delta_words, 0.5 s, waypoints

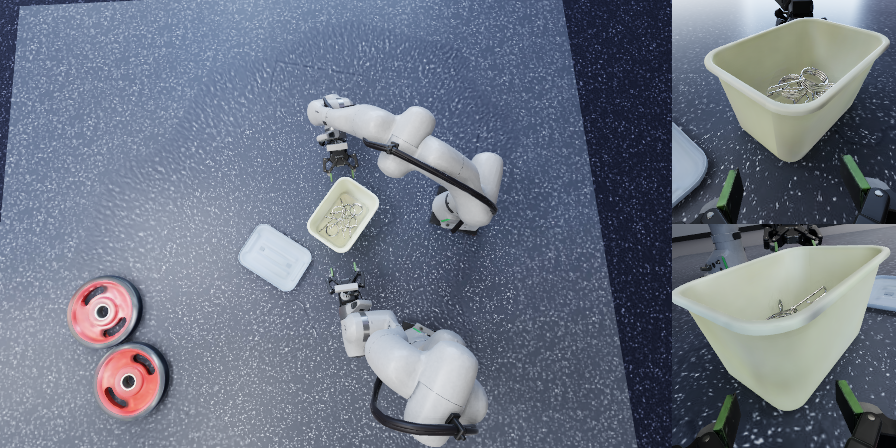R 27 1366 381, 15 26 -95, -99 2 -15, 87. L 26 1319 19, -15 40 90, 97 -9 20, 88. Camera 1445, 0 99 14, 100 0 0

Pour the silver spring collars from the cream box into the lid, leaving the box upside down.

R left 1 down 3 near 3 tipleft 1 L right 3 down 29 away 26 tipaway 4 cw 1 tipleft 4 close 1
